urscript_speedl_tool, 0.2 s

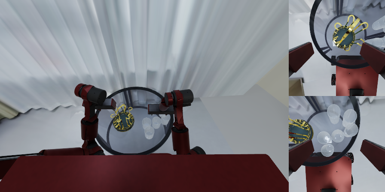R 97 580 367, 0 94 35, 100 0 0, 92. L -255 549 383, 0 94 34, 100 0 0, 92. Base. Head 0 48. Camera 858, 0 74 67, 100 1 0

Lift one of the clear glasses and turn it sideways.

speedl(in_tool([0.000, 0.000, 0.000, 0.00, 0.00, 0.00]), a=5) # right
rq_move(1) # right
speedl(in_tool([0.000, 0.000, 0.000, 0.00, 0.00, 0.00]), a=5) # left
rq_move(1) # left
set_base([0.045, -0.019, 0.02])
set_head([0.00, 0.00])
